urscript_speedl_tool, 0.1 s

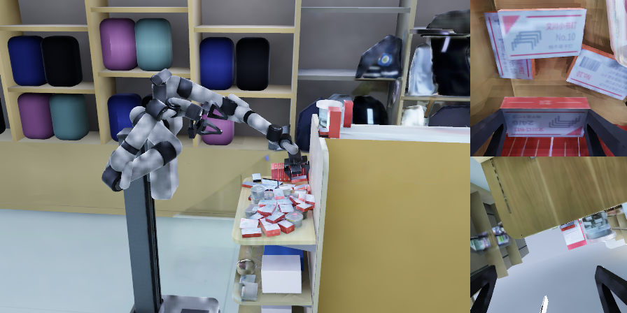R -48 425 1504, 91 40 -7, 21 -33 92, 89. L 287 750 1774, 22 97 7, -97 21 12, 66. Camera 782, 0 34 94, 100 0 0

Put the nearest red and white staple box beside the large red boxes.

speedl(in_tool([0.000, 0.000, 0.000, 0.00, 0.00, 0.00]), a=5) # right
rq_move(4) # right
speedl(in_tool([0.006, 0.005, 0.028, 0.00, 0.00, 0.00]), a=5) # left
rq_move(82) # left
